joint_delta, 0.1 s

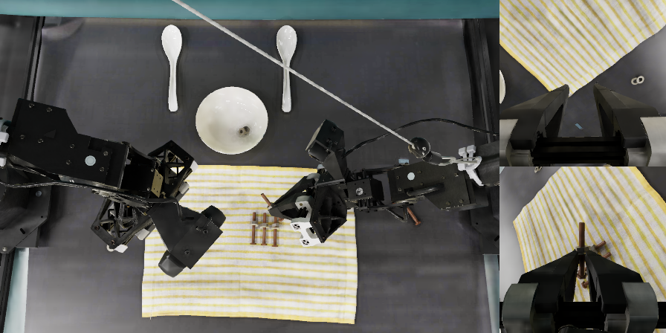R joints 4 5 46 -2 -15 45, -30 -34 82, -6 80 -60, 75 -36 -56, 4. L joints -7 -5 22 0 70 32, -43 145 145, -1 -5 -100, -77 63 -2, 24. Camera -162 6 797, 27 1 -96, 2 -100 -1

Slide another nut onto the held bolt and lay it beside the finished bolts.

R514483461467621605496 L481476549497485558501
